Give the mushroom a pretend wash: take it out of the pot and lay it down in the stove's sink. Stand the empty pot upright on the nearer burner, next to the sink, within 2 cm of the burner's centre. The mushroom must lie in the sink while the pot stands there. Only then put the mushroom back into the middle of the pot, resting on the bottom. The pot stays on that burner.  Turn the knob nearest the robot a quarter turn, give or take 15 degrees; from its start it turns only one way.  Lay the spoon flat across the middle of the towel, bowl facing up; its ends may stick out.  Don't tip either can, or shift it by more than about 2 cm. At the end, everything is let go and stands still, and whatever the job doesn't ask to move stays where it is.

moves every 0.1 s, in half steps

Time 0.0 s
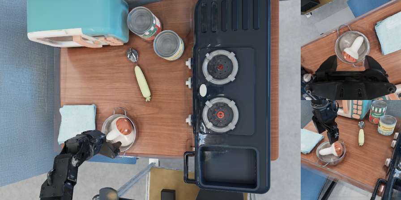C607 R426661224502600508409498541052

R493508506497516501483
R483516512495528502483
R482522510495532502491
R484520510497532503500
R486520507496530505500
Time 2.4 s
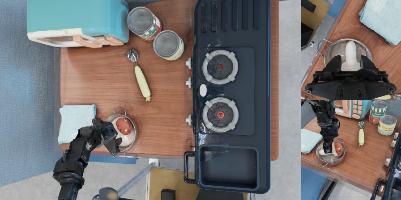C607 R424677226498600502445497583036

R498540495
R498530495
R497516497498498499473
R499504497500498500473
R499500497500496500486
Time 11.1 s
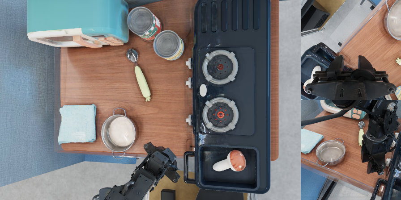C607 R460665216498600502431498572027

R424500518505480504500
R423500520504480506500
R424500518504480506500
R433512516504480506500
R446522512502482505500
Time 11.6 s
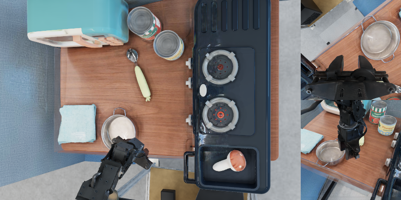C607 R444666219495600504419494559027

R456524509500488504500
R463522505500492504500
R470516504501492503500
R482518501500496504500
R488518501500496504500
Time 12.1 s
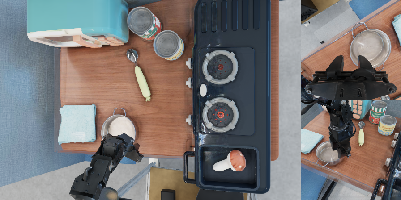C607 R437670221494600505414492551027

R493518501
R495516502499496502500
R494516499
R494516499500496504500
R494512499500496504500
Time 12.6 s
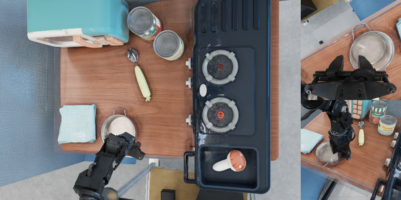C607 R436674221493600505413492548027

R496506500
R496502500
R495500502
R496500500
R496502500
R496502500
R497500503
R497500503
R497500503
R496500500
R495500502
R497500503
R497500503
R494520504
R492542503
R493544497
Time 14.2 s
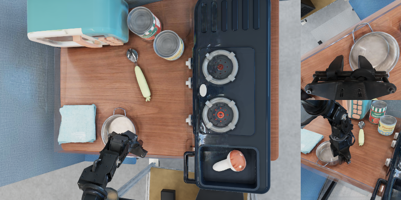C607 R436680221493600506413491548027

R493534497
R496516500498502504473
R496506500498502504473
R496502500499500502487
R497502501499500502492
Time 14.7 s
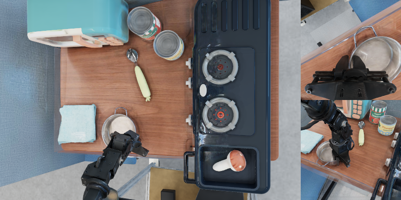C607 R436683221492600505413491548008

R497502501499500502492
R497500501501502503492
R500474504
R505446509
R508438510
R513438519507500499493
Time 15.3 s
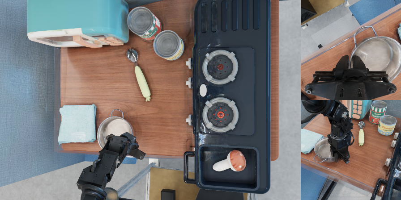C607 R436676220490600502412491547008

R511462514
R505484509
R502492505
R502492505
R501492507
R501494507
R502492505
R502492505
R502492505
R501492507
R502494505
R502494505
R501492507
R520486509500508500493
R541480512502514501493
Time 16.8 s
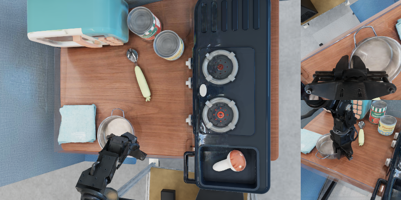C607 R439673221491600502414491550008

R559474516502520501493
R568472516502522501493
R565474517503520499493
R564474514503520499493
R568472516503520499493
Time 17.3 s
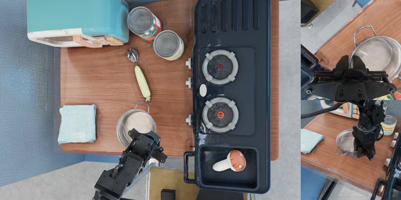C607 R454666224492599506424490564008

R570470515500520500493
R570474515500520500493
R575476515503522499493
R573478514502522501493
R573482514500520500493
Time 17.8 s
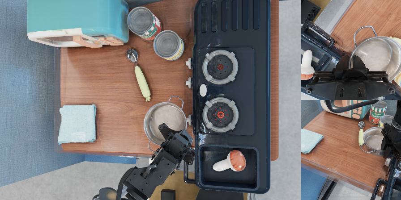C607 R471661227493599508437490577008

R575486515500520500493
R574486512501520498493
R574486512503522499493
R574486512502522501493
R572488511500522500493
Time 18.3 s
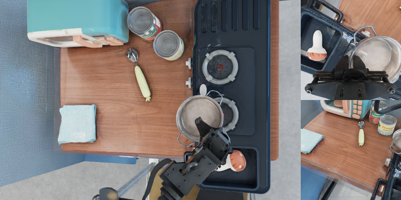C607 R489659230495599509450490586008

R543492507500514500493
R529508504500508500493
R523520508
R526520510503506499493
R523518506503506499493
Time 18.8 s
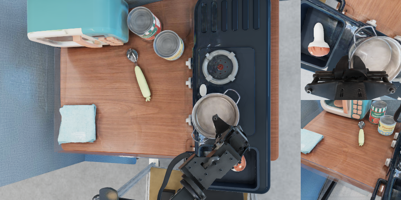C607 R495663231493600507455491589008

R516506508
R506504505
R502506505
R500510504
R498510504
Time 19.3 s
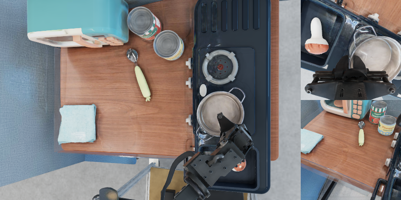C607 R497665232495600509456490589008

R497512503
R495514502
R497508503
R499502502502500501516
R501498503502502501516
